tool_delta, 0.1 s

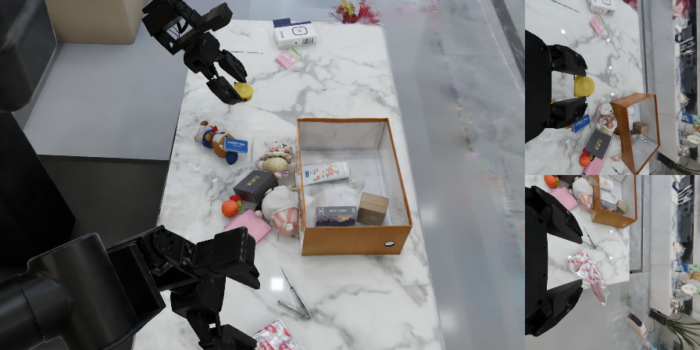R -4 723 269, 62 78 -3, -5 0 -100, 82. L -52 799 856, 64 77 -10, -16 1 -99, 50. Camera 911, 0 80 60, 100 0 0

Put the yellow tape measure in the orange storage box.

R500500500500500500501 L553518492498499501488
